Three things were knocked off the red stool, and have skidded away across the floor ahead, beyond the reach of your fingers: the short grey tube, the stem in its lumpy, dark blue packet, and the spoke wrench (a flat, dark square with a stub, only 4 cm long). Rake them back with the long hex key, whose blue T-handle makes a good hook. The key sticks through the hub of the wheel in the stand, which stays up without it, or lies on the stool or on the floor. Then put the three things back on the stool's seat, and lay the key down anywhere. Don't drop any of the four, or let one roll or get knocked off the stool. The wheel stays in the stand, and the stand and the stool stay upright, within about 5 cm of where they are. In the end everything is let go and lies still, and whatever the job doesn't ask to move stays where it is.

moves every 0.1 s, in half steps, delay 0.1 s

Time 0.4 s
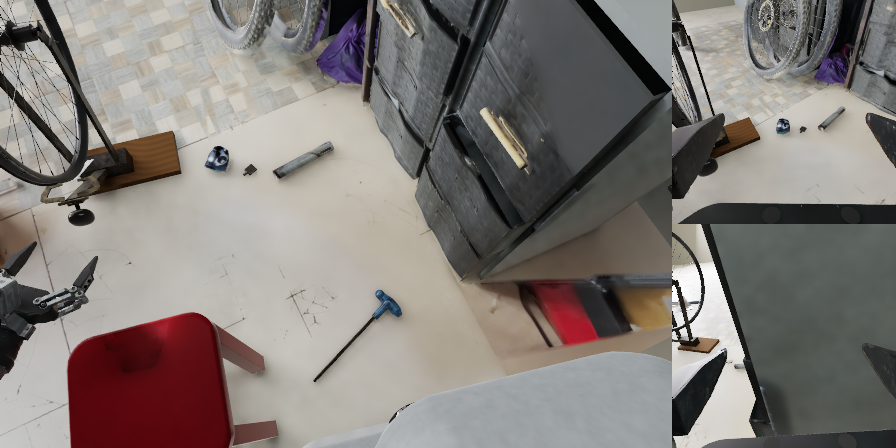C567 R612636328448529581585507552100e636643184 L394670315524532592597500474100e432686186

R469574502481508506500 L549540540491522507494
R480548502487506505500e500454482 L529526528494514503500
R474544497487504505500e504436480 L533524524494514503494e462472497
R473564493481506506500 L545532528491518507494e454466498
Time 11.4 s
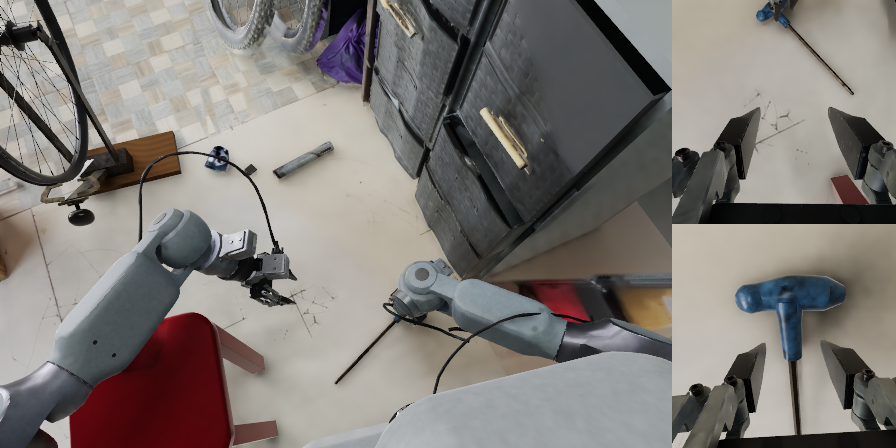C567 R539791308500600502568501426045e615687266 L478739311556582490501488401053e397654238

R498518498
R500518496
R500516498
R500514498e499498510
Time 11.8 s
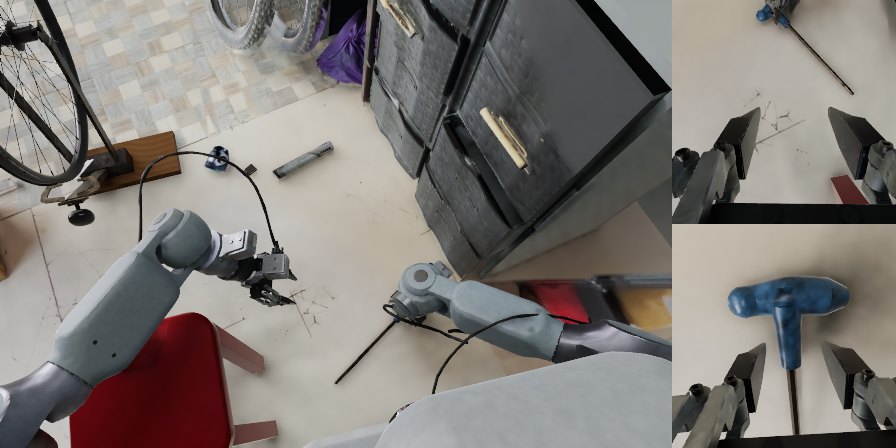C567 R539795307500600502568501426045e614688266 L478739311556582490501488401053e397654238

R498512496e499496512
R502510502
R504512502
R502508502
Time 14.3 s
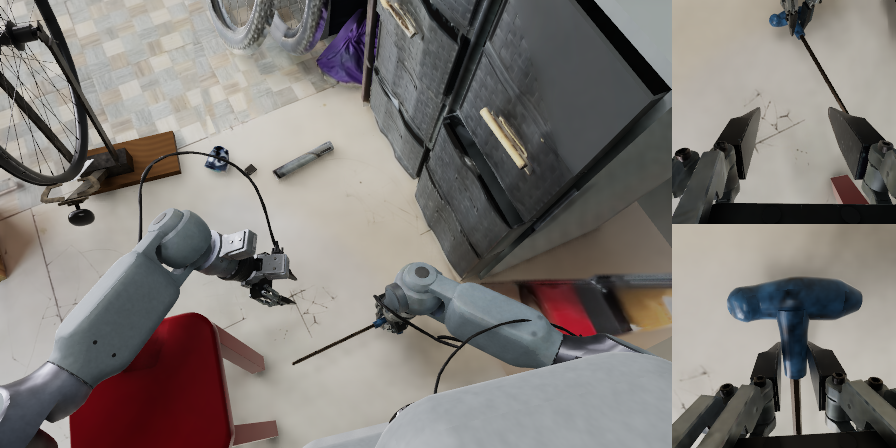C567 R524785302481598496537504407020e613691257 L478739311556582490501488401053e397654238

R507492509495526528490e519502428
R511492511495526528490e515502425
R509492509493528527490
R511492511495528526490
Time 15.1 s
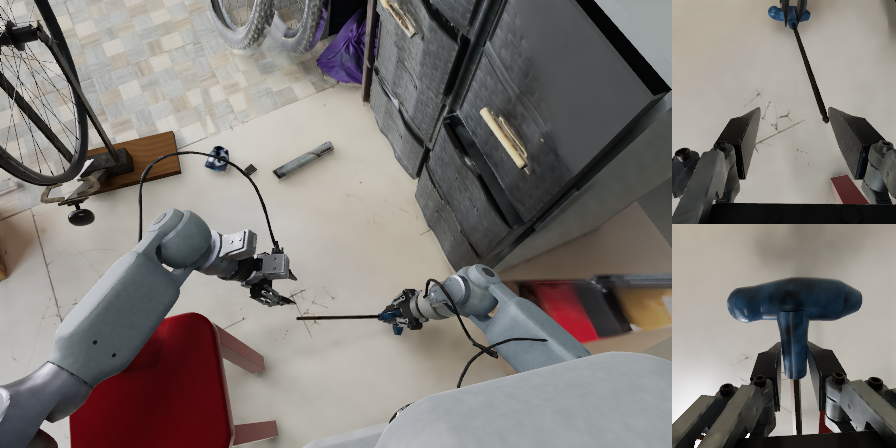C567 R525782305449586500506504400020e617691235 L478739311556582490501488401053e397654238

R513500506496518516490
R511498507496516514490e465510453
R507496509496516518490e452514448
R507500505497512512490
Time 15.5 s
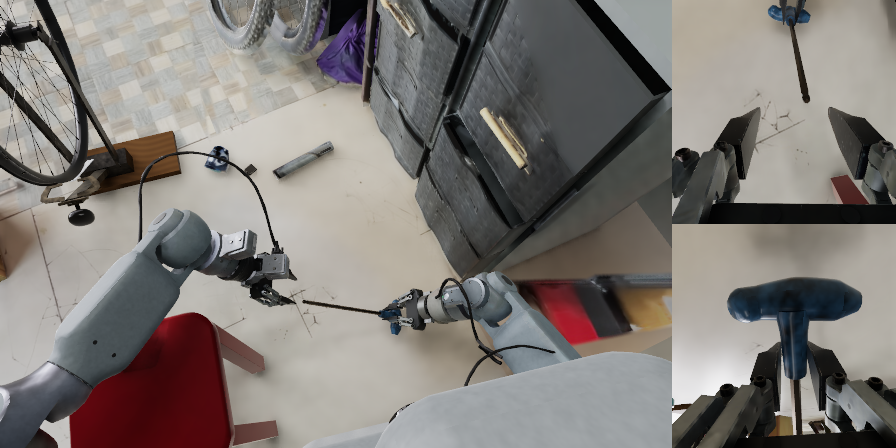C567 R525781306438578504494501400020e612692226 L478739311556582490501488401053e397654238

R512504503
hold
hold
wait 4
L520518498500500500488
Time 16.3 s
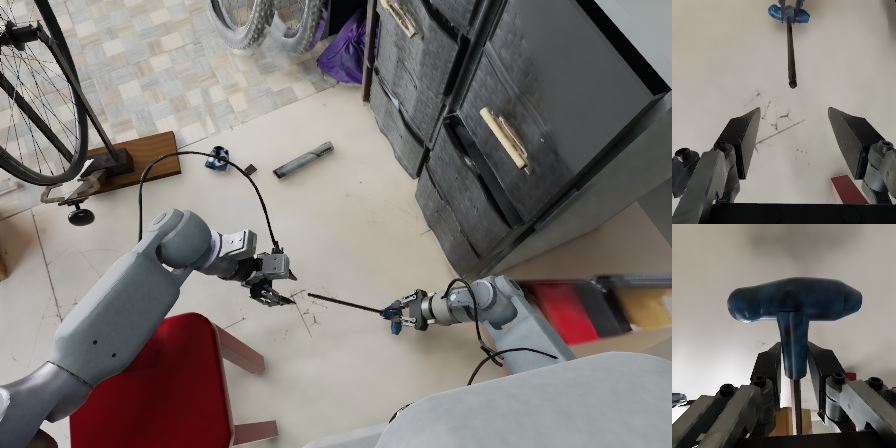C567 R527781307436577506491500400020e609693223 L478739311556582490501488401053e397655239

L539534497500500498488
L531526492498502498492
L523524493498500500487
L527526497498500500489
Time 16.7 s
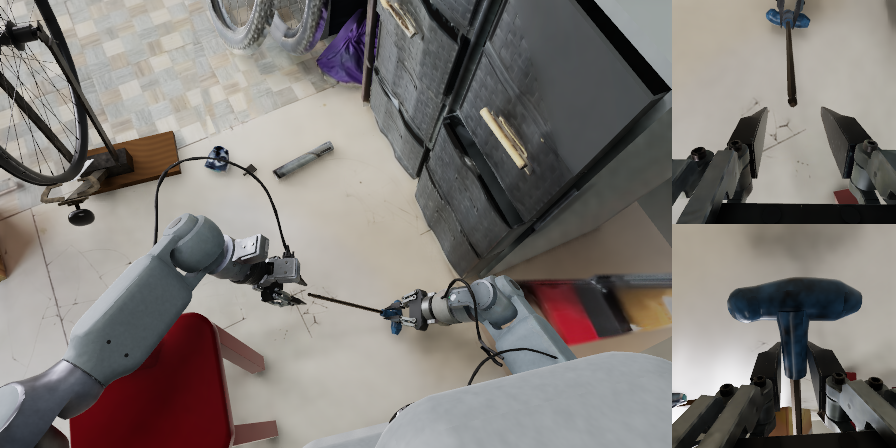C567 R527781307436577506491500400020e609693223 L483743311557582491501488401040e399657240

L531528492498502500493
L521524496
L512514497
L512512497498498500494
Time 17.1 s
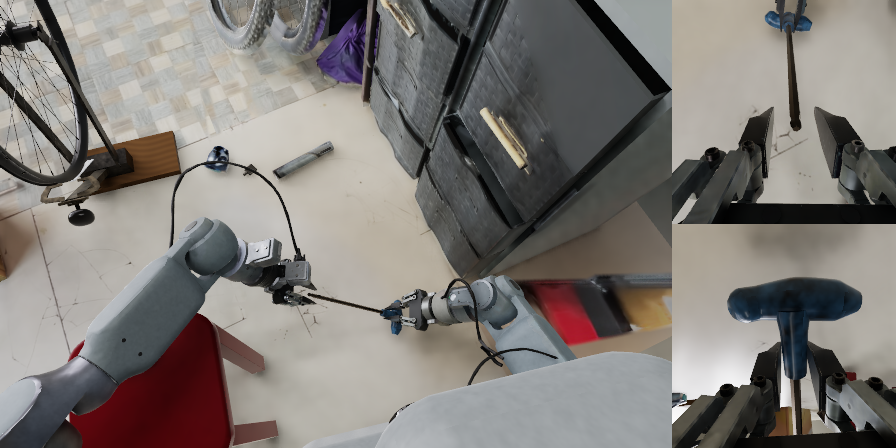C567 R527781307436577506491500400020e609693223 L488747310557582490500488401031e401660241

L512514497498498500494
L512514497
L510512497
L510512497
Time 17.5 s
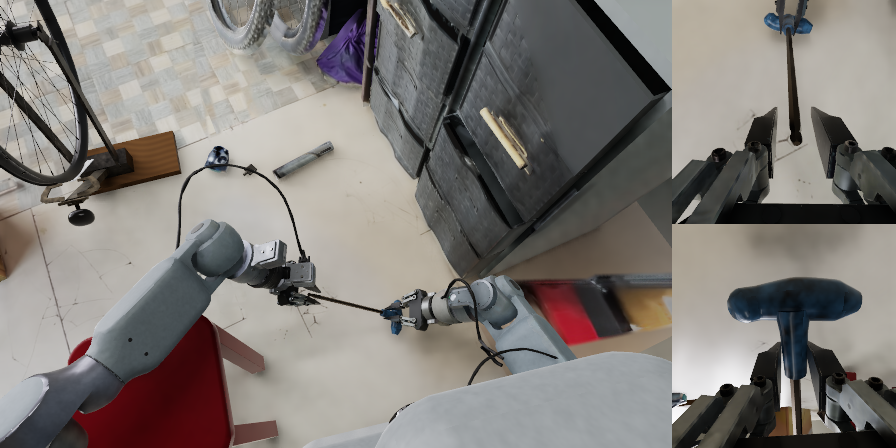C567 R527781307436577506491500400020e609693223 L490749310557581490500487401026e402661242

L512512497
L508510499
L504506498500500500474
L500504498500500500474
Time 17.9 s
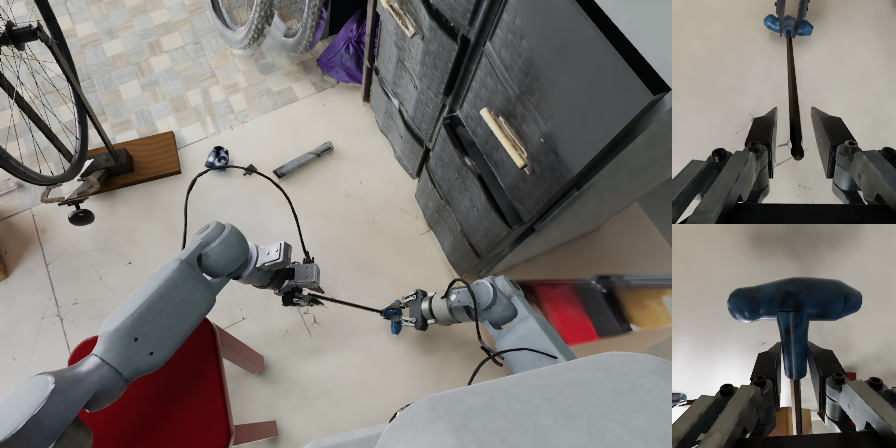C567 R527781307436577506491500400020e609693223 L492751310557581490500487401021e403662243

L500504498500500500485
L500502498500500500493
L500502498500500500493
L500502498500500500493
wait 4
R500498500500500500529
R500498500500500500529
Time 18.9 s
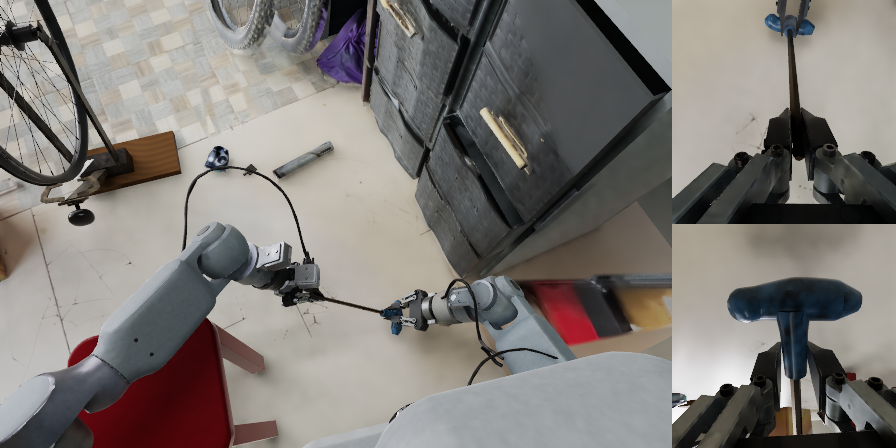C567 R527781306436577506491500400024e609693223 L492751310557582490501488401008e403662242

R500500500500500500524
R502504500500500498508 L502496504
L502496502
L502496502
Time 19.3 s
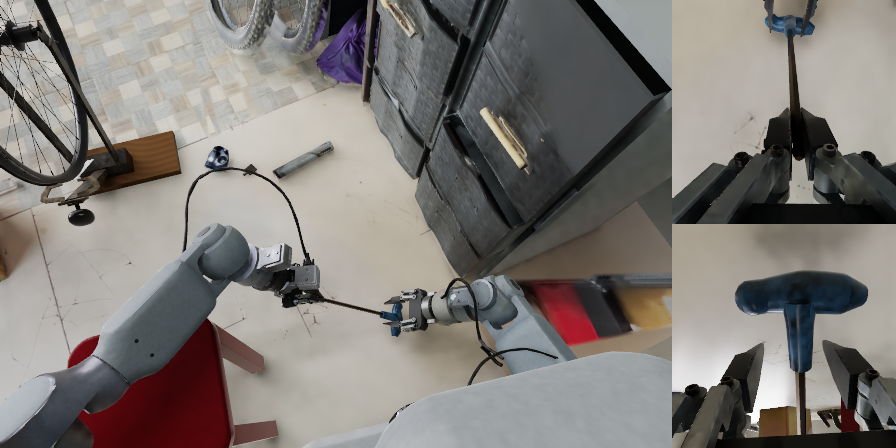C567 R526781307436577506491500400048e609693223 L492751309557582490500487401008e403662242

L500498502
hold
R521478496
R541454495
R561428497e509486459
R563412496500500496500e500486452
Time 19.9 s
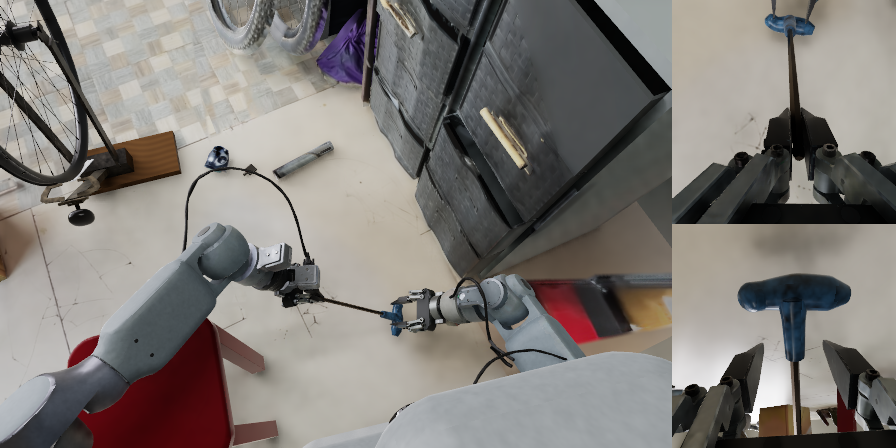C567 R532775305436577505491499400048e612691220 L492751309557581490501488401008e403662242

R557402493501502492506
R555400493503500488506
R554398488503498488508
R552398486501500488505e540470485
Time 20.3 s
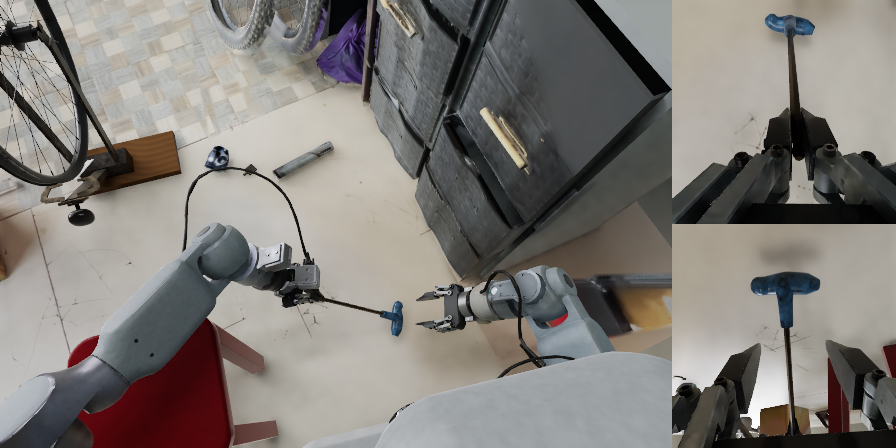C567 R545754303442582505491499400055e618686213 L492751309557581490501488401008e403662242

R544412489501500490505e537472492
R535428492503498492500
R521460496
R506486499
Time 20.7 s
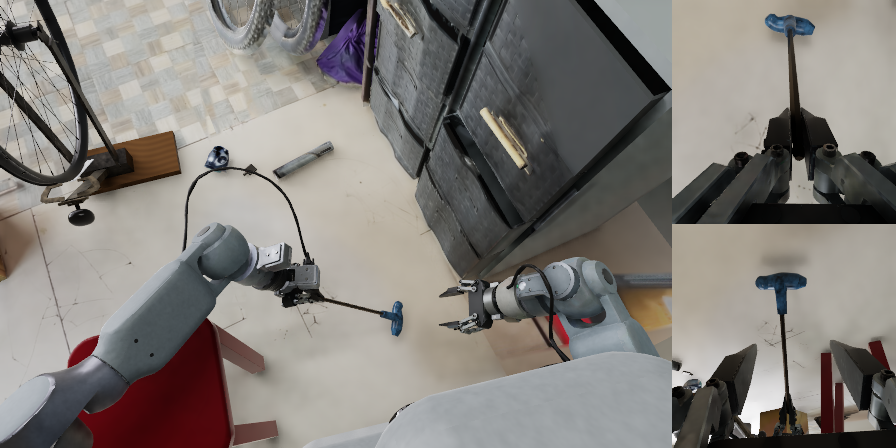C567 R552741301447584505491500400059e624681212 L492751309557581490501488401008e403662242

hold
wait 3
L488474515498498500493
L475448527498496502493
L478454548496480503493
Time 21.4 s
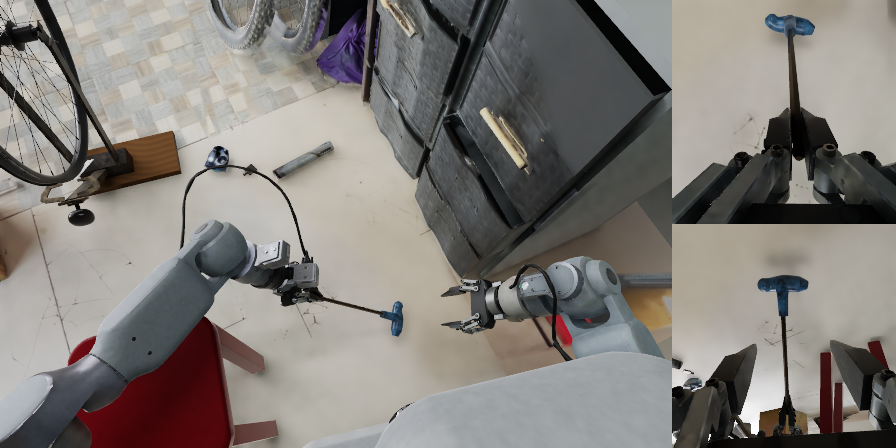C567 R552740301447585505491501400059e624681212 L490748311557581489501486401008e403662243

L496472550490468501493
L505484545490464501493
L504490547490462503493
L507492543490464501493
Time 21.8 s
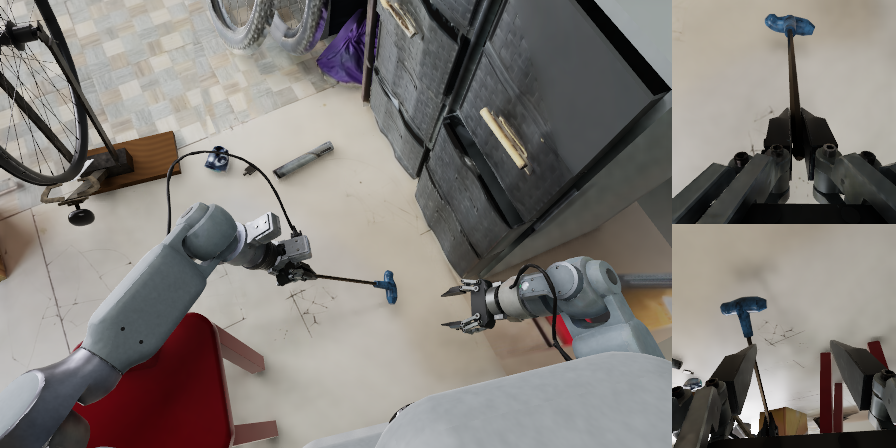C567 R552740301447585505491501400059e624681212 L488742321557582498525480405008e403660244

L509490545492464501493
L500494546492464503493
L504492547492464501493
L486500547493464507493
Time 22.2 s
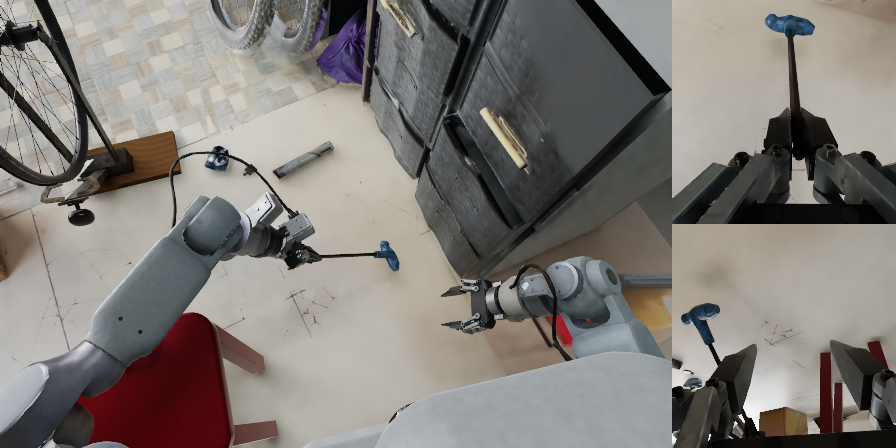C567 R552740301447585505491501400059e624681212 L490739332557581509550474418008e403659247

L481506544495466509493
L489504543495466507493
L495500544495466505493e504462537
L498500546497466506493e508478531
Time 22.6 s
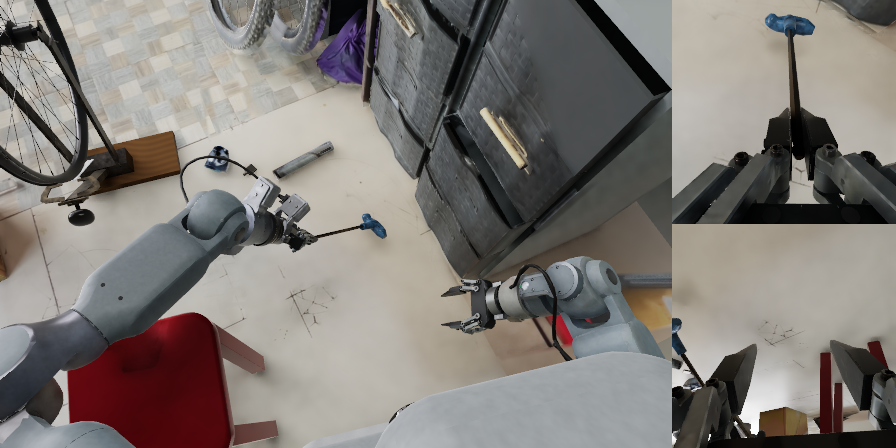C567 R552740301447585505491501400059e624681212 L487739344549584522575473439008e401645257

L496500548497466506493
L500500546498466504493
L500500550500464504493
L498502552501464506493e522502531
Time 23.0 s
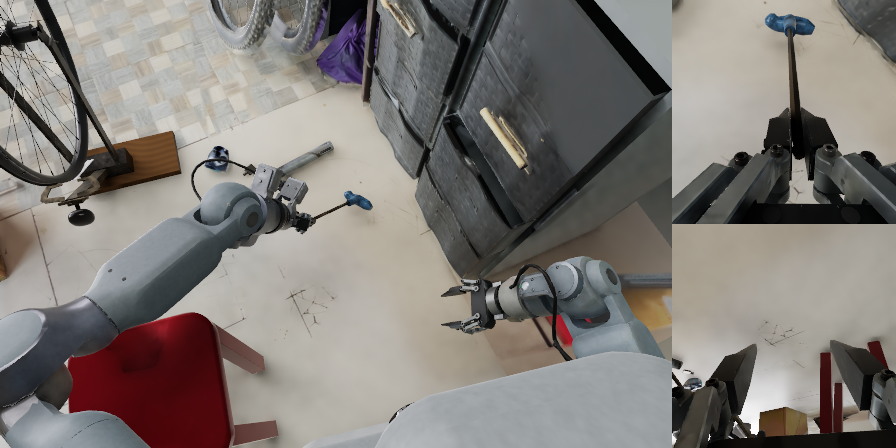C567 R552740301447585505491501400059e624681212 L485739355538587533589475462008e404645262

L499500554501464506493e523492539
L495500556501464508493
L495502556501464506493
L499502558503464506493
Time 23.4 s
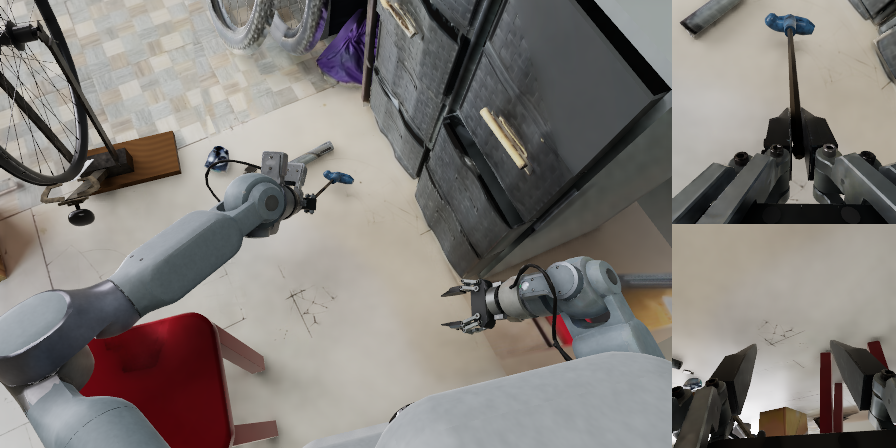C567 R552740301447585505491501400059e624681212 L483739366523588542597480489008e410647269

L497504560503464508493e545508544
L501504561503464508493e552508549
L494502564505464511493
L497502538503480504493
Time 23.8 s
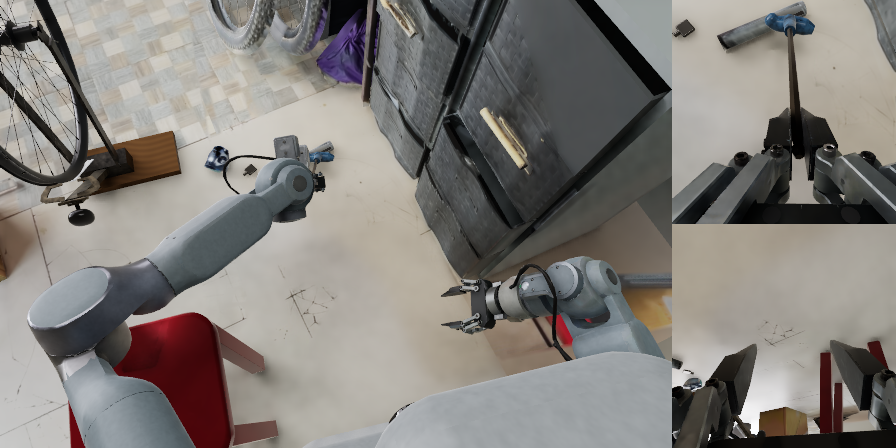C567 R552740301447585505491501400059e624681212 L482739377507587548598485512008e418649276

L502502531502484504493
L498504536501480506493
L510500537502482504493
L498502530502484504493
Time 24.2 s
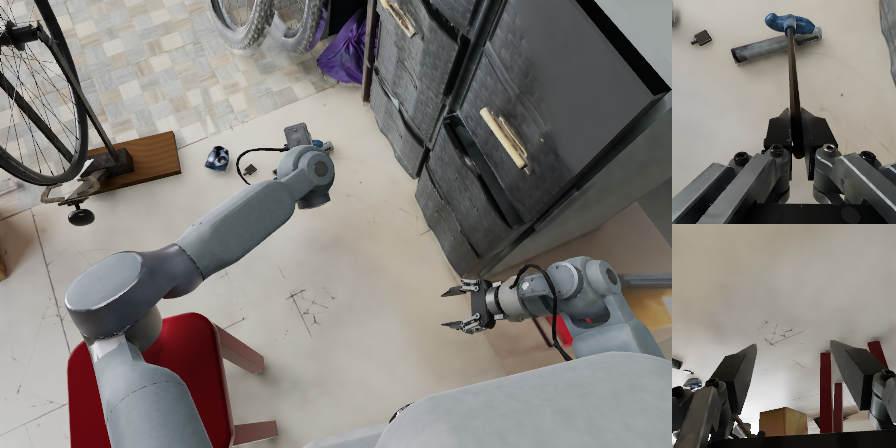C567 R552740301447585505491501400059e624681212 L483739384497587550596488526008e426651282

L497500524502488504493
L502500520502492504493
L504500517502492502493
L502498516502492502493
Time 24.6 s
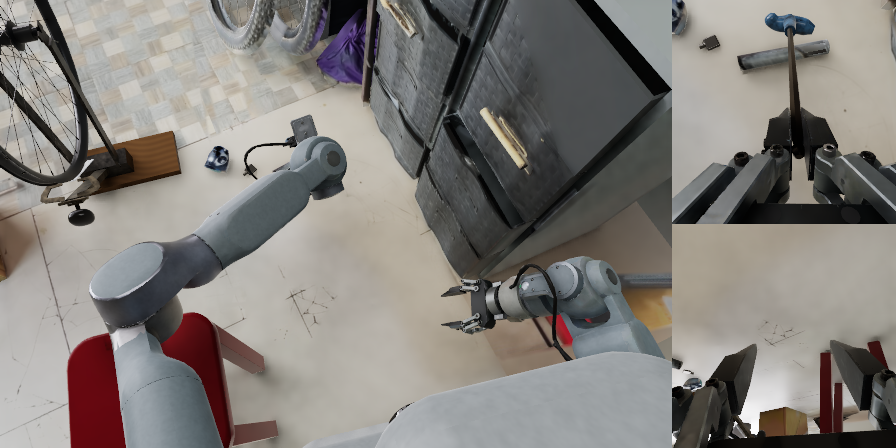C567 R552740301447585505491501400059e624681212 L482739389491586550594490534008e432652285

L500498514502494502493
L502498514502494502493
L502498514502494504493
L503498510
